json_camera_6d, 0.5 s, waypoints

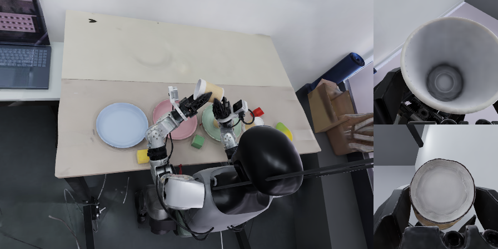R 92 -97 723, -35 -61 -71, 5 -77 64, 56. L 63 -104 718, 79 -61 -8, 13 28 -95, 73. Camera 806, 29 -44 -85
{"right": {"position": [0.092, -0.097, 0.723], "rotation": [0.936, -0.189, -0.298, 0.047, -0.770, 0.636], "gripper": 0.056}, "left": {"position": [0.063, -0.104, 0.718], "rotation": [-0.605, -0.737, -0.302, 0.127, 0.285, -0.950], "gripper": 0.073}}

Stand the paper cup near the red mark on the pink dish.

{"right": {"position": [0.090, -0.096, 0.721], "rotation": [0.935, -0.193, -0.298, 0.041, -0.775, 0.631], "gripper": 0.054}, "left": {"position": [0.067, -0.103, 0.713], "rotation": [-0.625, -0.712, -0.320, 0.153, 0.290, -0.945], "gripper": 0.072}}
